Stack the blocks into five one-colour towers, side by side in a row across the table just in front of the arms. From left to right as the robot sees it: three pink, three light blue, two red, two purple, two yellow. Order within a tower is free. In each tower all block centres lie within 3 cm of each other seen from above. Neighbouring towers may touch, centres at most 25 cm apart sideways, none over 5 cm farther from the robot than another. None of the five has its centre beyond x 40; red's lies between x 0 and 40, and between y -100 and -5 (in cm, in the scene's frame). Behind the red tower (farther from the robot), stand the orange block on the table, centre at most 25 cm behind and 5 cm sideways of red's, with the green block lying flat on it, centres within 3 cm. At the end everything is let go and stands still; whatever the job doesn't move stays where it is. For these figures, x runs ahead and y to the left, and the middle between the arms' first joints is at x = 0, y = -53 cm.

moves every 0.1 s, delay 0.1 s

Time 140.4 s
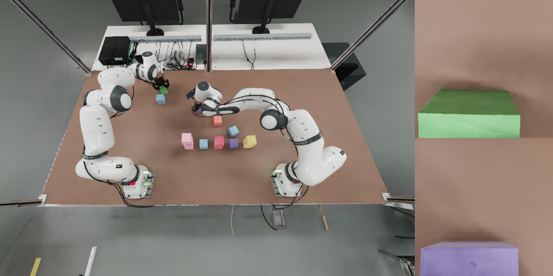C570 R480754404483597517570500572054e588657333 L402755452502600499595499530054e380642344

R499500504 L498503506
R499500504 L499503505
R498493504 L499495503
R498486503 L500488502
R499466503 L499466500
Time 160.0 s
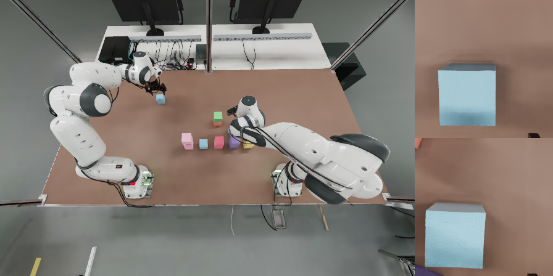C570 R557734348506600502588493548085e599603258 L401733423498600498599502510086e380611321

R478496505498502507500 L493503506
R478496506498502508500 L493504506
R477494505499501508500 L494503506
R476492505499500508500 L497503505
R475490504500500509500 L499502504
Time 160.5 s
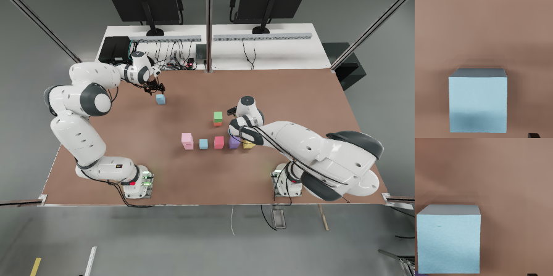C570 R558736349508600500589493545085e597604260 L398734424498600498599502510086e379611321

R475489504500500509500 L501501503
R475489504500500509500 L501501503
R475489504500499509500
R475489504500499509500
R475489504500499509500
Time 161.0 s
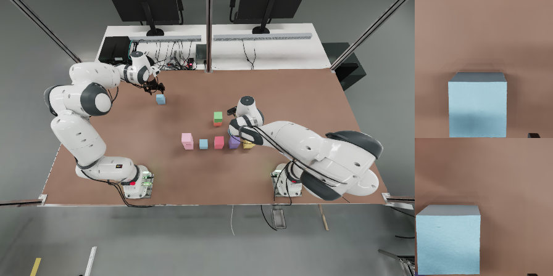C570 R558737349508600500589493545085e597604260 L398734425500600499600500510086e379611322

R475489504500499509500
R475489504500499509500
R478490502499499508500
R485493500499499506500
R492496499499499504500
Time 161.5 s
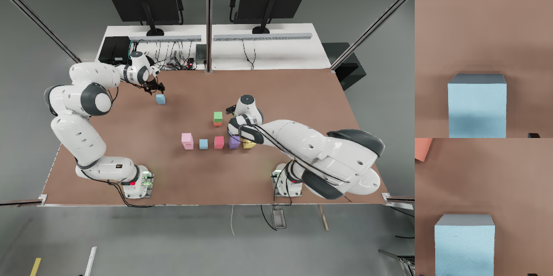C570 R553734350503600501589497545085e598603261 L398735426501600499600500510086e379612322

R497498500 L500500498
L500500498
L500500498
hold
hold
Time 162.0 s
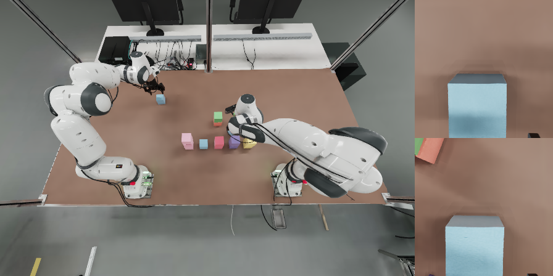C570 R552734349501600500589499545085e599602262 L398735425501600499600499510086e379612322

hold
hold
hold
hold
R501501498
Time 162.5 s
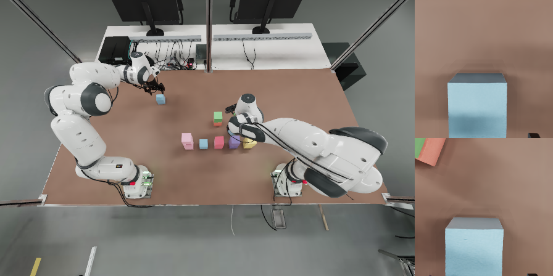C570 R552733350500600500589500545085e599603263 L398735425501600499600499510086e379612322

R501501498
R498511501500501500500 L501509504
R495522503500503500500 L501519508
R495535504500503499500 L501532510
R496543506 L501544510
R498544507 L501549509
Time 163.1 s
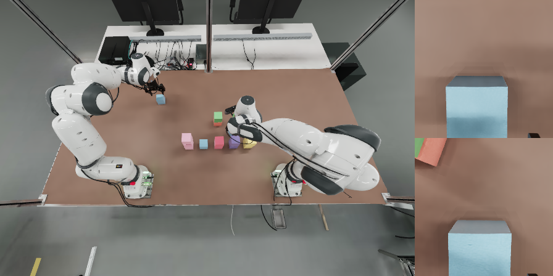C570 R550739349498600499590502543085e596604265 L398739426501600499599499510086e379613324

R500545509501501497500 L501550509
R502540510502500496500 L501541509
R503536510502500495500 L501532509
R502526509503500495460 L501519510500501502460
R501518509502500495460 L501510510501501502460
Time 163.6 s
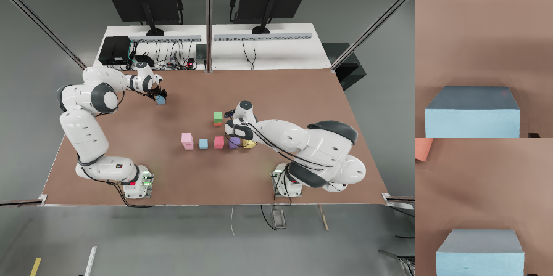C570 R550751349496600498590504542085e590608270 L398754425502600498599498511086e379619330

R500512508502500496460 L500504510501501502460
R500509507502500496460 L500502510501501502460
R500509506501500497460 L499503509500501502460
R500509506501500497460 L499503508500501502460
R500509506501500497460 L499504507500501502460
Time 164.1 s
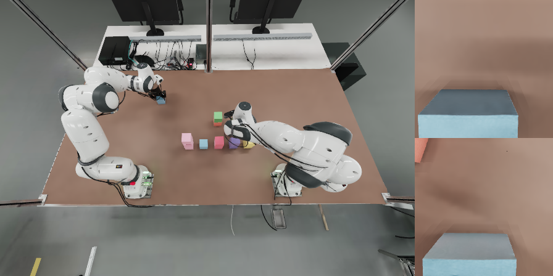C570 R550752350497600499590503542054e588610270 L399755426502600499599498510053e379620330

R501509506501500497460 L499504507500501502460
R501509506501500497490 L499504507
R501509505501500497490 L499504507
R501508505501500497490 L499504507
R501508505501500497490 L499504507
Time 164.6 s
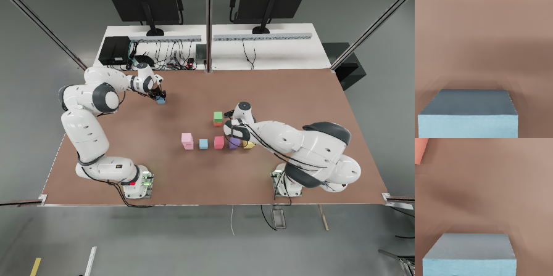C570 R550753350498600499591503542054e587610270 L399754427502600499599498510053e379620331

R501500504501500497490 L499497505
R501493504501500497490 L499489503
R502471504501500497490 L498468501
R502451503501500497490 L498448499
R502434499 L498430497
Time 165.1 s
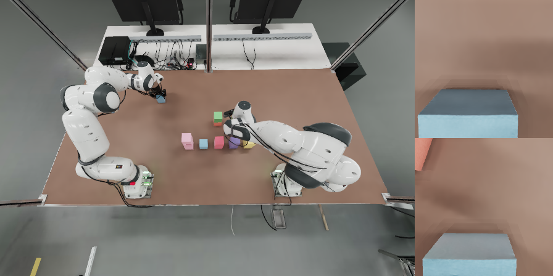C570 R550749352499600501590501543054e588609268 L399752429501600500600499510053e380620330

R500426493 L499418494
R501447487497501500490e538476488 L500437491
R503472486495502500490e527483496 L501460489
R507493488496502499490 L502484489
R511502491497502497490 L502499489
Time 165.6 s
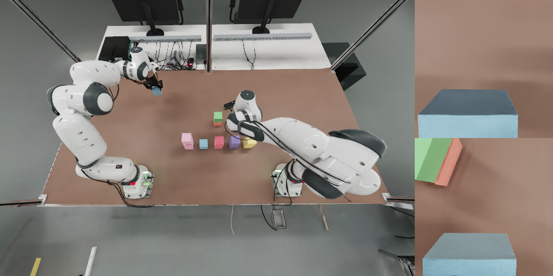C570 R547729353497600503590501544054e598603261 L398730431499600501600501510053e380613323

R511503492497502497490 L503503489
R511503492497502497490 L503502490
R511503492497502497490 L503501491
R511503492497502497490 L503500492
R511503492497502497490 L502498494
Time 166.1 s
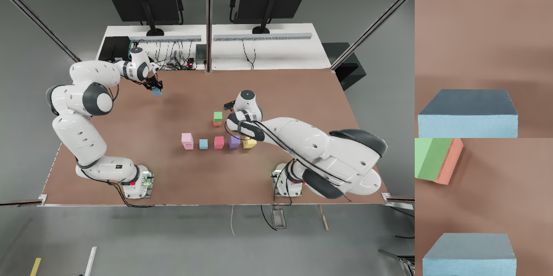C570 R547729353498600502590501544054e598603261 L398731429499600500600501509053e380612323

R509502493498501497490 L501497495
R505501495 L501497496
R502500496 L501497496
R500500497 L501497496
R500500497 L501497496
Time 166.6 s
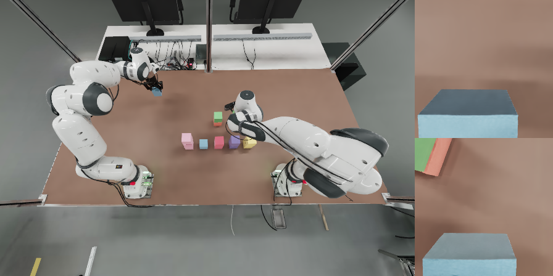C570 R550729352501600501590499543054e599603262 L398731429499600500600501509053e380612323

R500500497 L501497496
R500500497 L501497496
R500500498 L500497496
R500500498 L499497497
R500500498 L498497497
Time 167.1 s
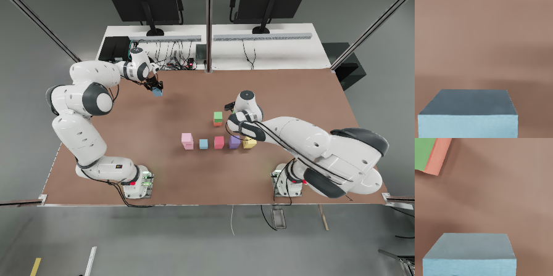C570 R550729352501600501590499543054e599602262 L399731429500600499600500509053e380612323

L499497497
L499497497
L499497498
L499497498
L499498498
L499498498
L499498498
L499498498
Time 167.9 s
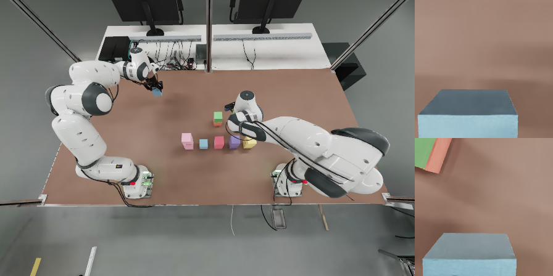C570 R550729351501600500590499543054e599602262 L399731429500600499600500510053e379612322

L499498498
L499498498
L500498499
hold
hold
hold
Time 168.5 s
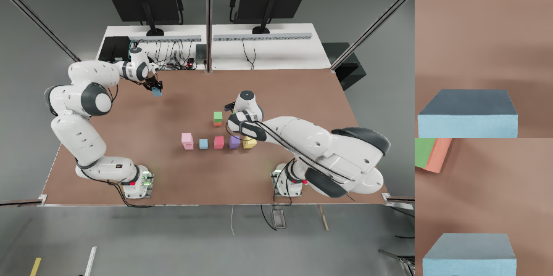C570 R550729351501600500590499543054e600602262 L398730428501600499600500510053e379612322

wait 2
R498491500500499500490
R495483499500498500490
R490471495500495501490
R484462492499492501490
R473462487499486501490
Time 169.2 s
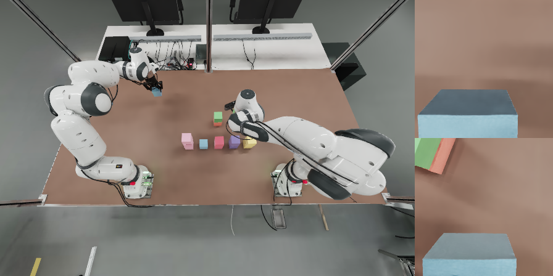C570 R549725351501600501589499545054e601601260 L399730428501600499600500510053e379611322

R465466485498482501490
R458477482498477500490
R455486481498474500490
R453492481498472500490
R452495480498471500490
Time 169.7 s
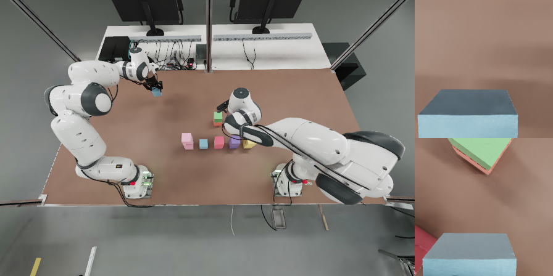C570 R537716344501600502577498564054e605600258 L399730428501600499600500510053e379611322

R452496482498471500490
R452495483498471501490
R452495484498471500490
R453495484498471500490
R453496483498471499490
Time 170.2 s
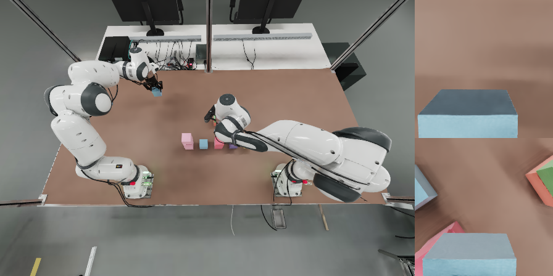C570 R521716336500600502550499586054e602601261 L399730428501600499600500510053e379611322

R453497483499471499490
R454503484499472498490
R455509486500472498490
R459522489501475497490
R462533492502477497490
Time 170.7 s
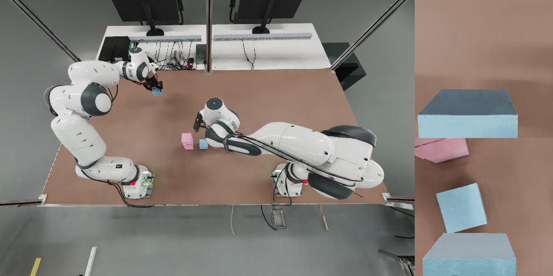C570 R505714327497600499518501598054e597604263 L399730428501600499600500510053e379611322

R469543496501482497490
R475546499501487497490
R479545503501491498490
R483533505501494499490
R485528505500496500490
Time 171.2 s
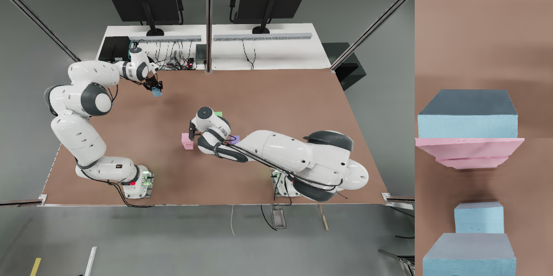C570 R498725323501600501500499600054e589610261 L399730428501600499600500510053e379611322

R486525505499497501490
R487524504499497501490
R488524504499497501490
R489522504
R489522504
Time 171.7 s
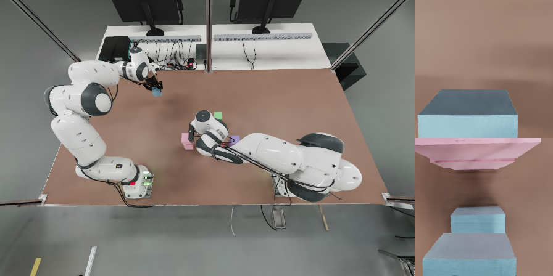C570 R497730323501600501498499600054e585613261 L399730428501600499600500510053e379611322

R489522504
R489523504
R489522504
R490520504
R490517504
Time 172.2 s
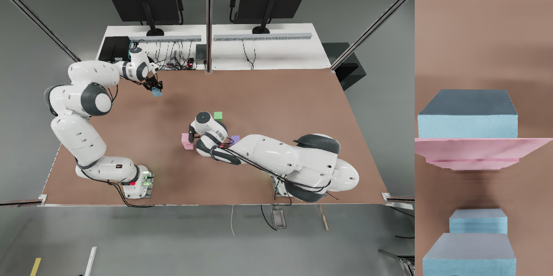C570 R497733323501600501498499600054e584614260 L399730428501600499600500510053e379611322

R490515504
R489513504
R489513504
R491512505
R493511503
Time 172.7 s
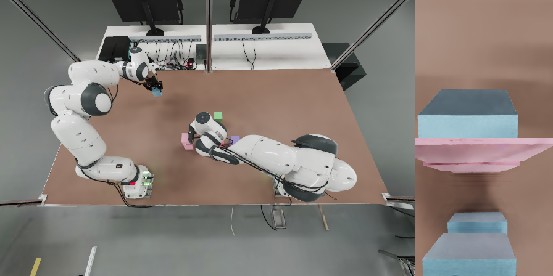C570 R496735324501600501497499600054e583615260 L399730428501600499600500510053e379611322

R493510502
R495508502
R495506501
R496505501
R496504501
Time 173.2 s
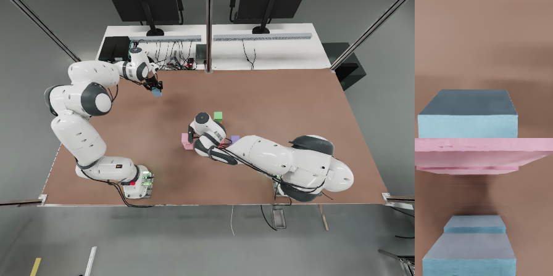C570 R496736324501600501497499600054e581617260 L399730428501600499600500510053e379612322

R496504501
R496505501
R497505500
R497505500
R497505500
R497505500
R497505501
R497504501
R498503501
R498502501
hold
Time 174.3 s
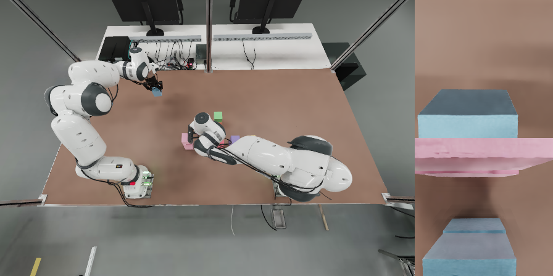C570 R495737324500600501497499600054e581617260 L399730428501600499600499510053e379612322

hold
hold
R499501500499500500532 L505497493500502500490
R500501500500500500532 L510495487500505500490
R500501500500500500532 L519491477500510500490
R500500499500500500525 L525487467500514501490
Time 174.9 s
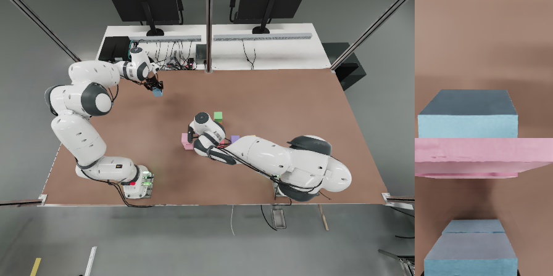C570 R495737324500600501496499600066e580618260 L401730428501600499600499508053e380611321

R500492499500500500513 L527483458500516501490
R500483499 L527479453501517501490
R502469500 L524478451501517502490
R507457500 L523478451501517502490
R519451501 L522480451502518502490
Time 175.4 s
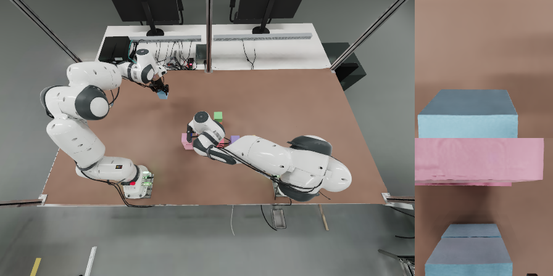C570 R493734325499600501496499600085e581617260 L413726418502600498599498490053e382607315

R530450501 L522482451502518501490
R543457503 L522483452501518501490
R553467503497502498500 L522484453502517501490
R560476502497502498500 L523484453502517501490
R563482500496502498500 L523485453502517500490
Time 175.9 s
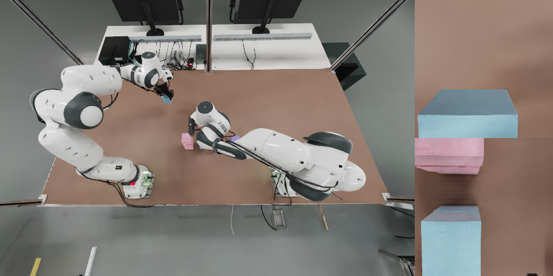C570 R499719331499600504495496600085e589610261 L425721404500600498595499469053e384601306

R562484499496501498500 L523485453502518500490
R560487498496501499500e558465520 L522486454502518500490
R558489498496501500500e562467526 L522486454502517501490
R557492497496501500500 L522487454502517501490
R554497495496501500500 L522487454502517501490
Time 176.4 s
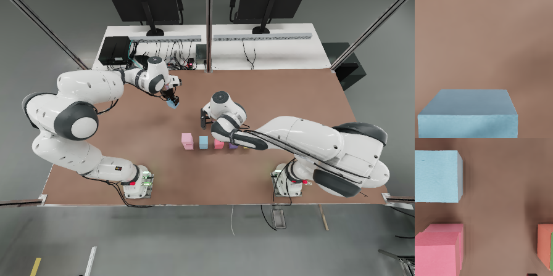C570 R517709338501600505496495600085e603600265 L437716390500600498586499450053e386597297

R542505489494501501500 L511490465501513500490
R541511489494500500500 L510489465501513501490
R545513494496500498500 L510488465501513501490
R551511500498499497500 L516487460501515501490
R557508503499500497500 L520486456501516501490
